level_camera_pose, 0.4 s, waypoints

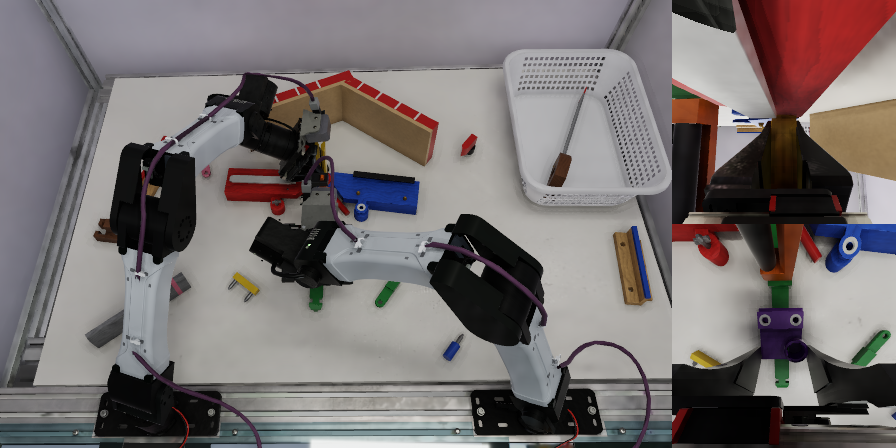R -59 904 430, 2 79 61, 100 1 -4, 69. L -52 874 617, 86 50 -6, 7 0 100, 22. Camera 929, -3 87 50, 100 3 0
R485726357502579561600501496069 L487719404586550494507500600022

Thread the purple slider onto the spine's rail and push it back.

R485726361504577564600500494028 L487719404586550494507500600000
